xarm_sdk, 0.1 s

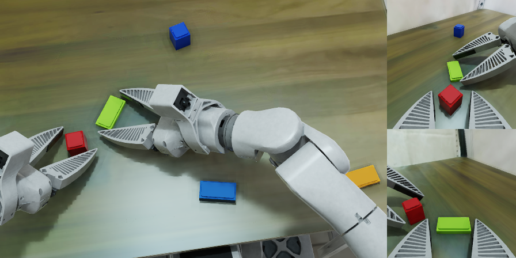R 423 122 23, 45 74 -50, 85 -52 -1, 76. L 371 202 35, 58 -51 -64, -66 -75 0, 64. Camera 37 39 882, 37 -5 -93, -15 -99 0
right.set_servo_cartesian([423.4, 121.9, 22.9, -179.1, -59.9, 57.9])
right.set_gripper_position(540)
left.set_servo_cartesian([371.2, 201.6, 34.7, 179.7, -50.3, -40.9])
left.set_gripper_position(453)

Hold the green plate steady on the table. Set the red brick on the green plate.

right.set_servo_cartesian([428.5, 123.6, 19.9, -180.0, -60.2, 58.7])
right.set_gripper_position(519)
left.set_servo_cartesian([375.3, 200.2, 31.2, 180.0, -49.8, -40.7])
left.set_gripper_position(455)
